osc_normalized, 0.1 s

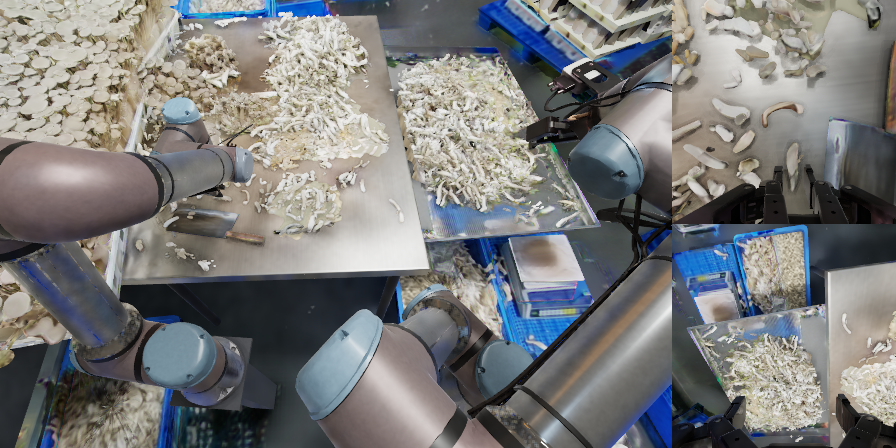R 374 -375 428, 47 -1 -88, 3 100 0, 88. L 495 390 49, 0 0 -100, -100 4 0, 24. Camera -109 2 931, 50 3 -87, 6 -100 0

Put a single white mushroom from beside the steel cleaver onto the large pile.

[0.000, 0.000, 0.000, 0.000, 0.000, 0.000, -1.00, 0.000, 0.000, -0.027, 0.000, 0.000, 0.000, 0.46]
